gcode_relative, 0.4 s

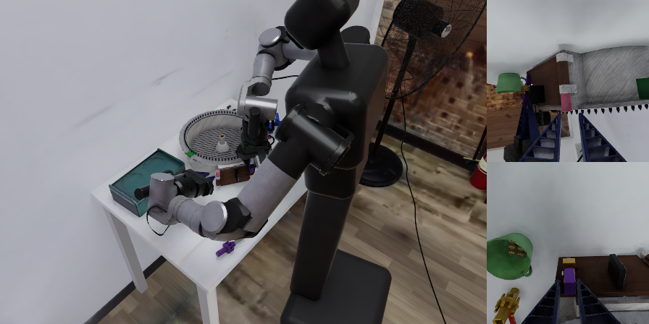R 241 -18 91, 0 -2 -100, 73 68 -1, 21. L 347 99 103, -5 -85 -53, 99 -11 8, 22. Camera -151 858 1044, 31 -65 -70, -90 -44 1

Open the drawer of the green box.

T1 G91 G1 X-0.5 Y0.3 Z15.7 A0.0 B0.0 C0.0 S19.5
T2 G91 G1 X17.5 Y12.1 Z-4.4 A9.5 B-9.6 C-10.7 S21.2
